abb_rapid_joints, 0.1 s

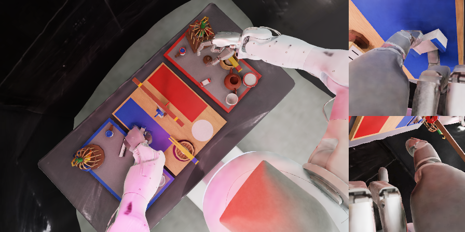R joints 93 -61 -32 72 -52 -5 30, 524 -273 151, 9 76 -64, -99 11 -1, 48, tips -52 -66 200, -49 -123 201, -25 -78 96, -5 -80 91, 13 -87 81. L joints 102 -26 -56 91 -44 -33 -35, 495 144 28, 9 -19 -98, 89 46 -1, 17, tips -43 81 193, -44 108 194, -27 76 99, -5 79 94, 13 84 84. Camera 381 40 1010, 6 -6 -100, -69 -73 0
T_ROB_R: MoveAbsJ [92.7,-61.3,-31.6,72.3,-51.8,-5.4,29.6], vmax, fine, tool0;
T_ROB_R: g_MoveTo 47.6;
T_ROB_R: Set_thumb [-51.9,-65.7,200.4];
T_ROB_R: Set_index [-49.1,-123.5,200.9];
T_ROB_R: Set_middle [-24.8,-77.7,96.4];
T_ROB_R: Set_ring [-4.7,-80.5,90.6];
T_ROB_R: Set_little [13.5,-86.9,81.4];
T_ROB_L: MoveAbsJ [102.0,-26.0,-55.8,91.1,-43.8,-33.4,-35.0], vmax, fine, tool0;
T_ROB_L: g_MoveTo 17.4;
T_ROB_L: Set_thumb [-43.3,81.3,193.4];
T_ROB_L: Set_index [-44.0,107.8,194.2];
T_ROB_L: Set_middle [-26.5,76.2,98.8];
T_ROB_L: Set_ring [-5.4,78.6,93.9];
T_ROB_L: Set_little [13.2,84.2,83.6];

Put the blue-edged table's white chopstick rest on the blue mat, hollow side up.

T_ROB_R: g_MoveTo 49.9;
T_ROB_R: Set_thumb [-51.8,-65.8,200.4];
T_ROB_R: Set_index [-48.9,-122.8,200.8];
T_ROB_L: MoveAbsJ [104.7,-22.2,-60.8,91.2,-37.2,-36.1,-31.3], vmax, fine, tool0;
T_ROB_L: g_MoveTo 20.5;
T_ROB_L: Set_thumb [-44.2,79.7,194.2];
